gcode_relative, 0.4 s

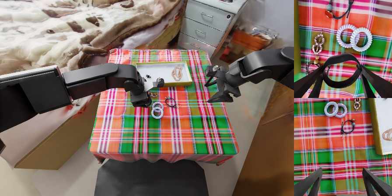R 491 -216 141, 4 43 -90, 100 -8 1, 71. L 504 34 63, 2 -30 -95, -99 -12 1, 62. Base. Camera 217 25 568, 50 0 -86, 0 -100 0

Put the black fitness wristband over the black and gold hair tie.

T1 G91 G1 X0.0 Y0.0 Z0.0 A0.0 B0.0 C0.0 S71.7
T2 G91 G1 X46.4 Y-7.0 Z32.3 A-0.7 B-1.1 C12.3 S57.4
